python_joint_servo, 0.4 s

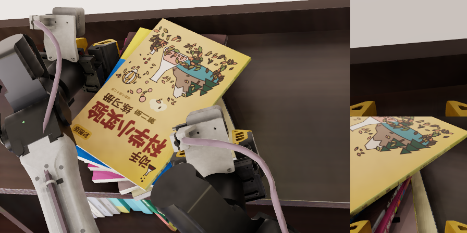R joints 59 117 124 -32 40 17, 374 210 448, 90 28 -34, 30 -95 1, 49. L joints 30 126 137 -37 34 15, 562 441 434, 92 -11 -38, -12 -99 1, 46. Camera 3 -4 1115, 50 33 -80, 17 -94 -29
right.servo_j([1.038, 2.049, 2.161, -0.565, 0.699, 0.290])
right.gripper.move(0.049)
left.servo_j([0.525, 2.205, 2.386, -0.650, 0.601, 0.265])
left.gripper.move(0.046)

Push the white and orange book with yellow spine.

right.servo_j([1.051, 2.069, 2.192, -0.578, 0.861, 0.350])
right.gripper.move(0.050)
left.servo_j([0.610, 2.202, 2.382, -0.638, 0.615, 0.261])
left.gripper.move(0.047)
